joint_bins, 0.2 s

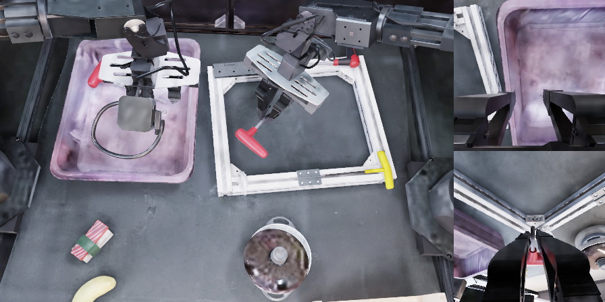R joints -29 8 12 18 66 92, 128 -80 126, -23 20 -95, -61 -79 -1, 4. L joints 18 5 6 0 78 108, 126 107 177, 1 -1 -100, 2 100 -1, 31. Camera -232 -25 778, 40 2 -92, 5 -100 0

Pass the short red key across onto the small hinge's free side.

135 112 149 127 112 163 0 128 128 127 128 128 128 130
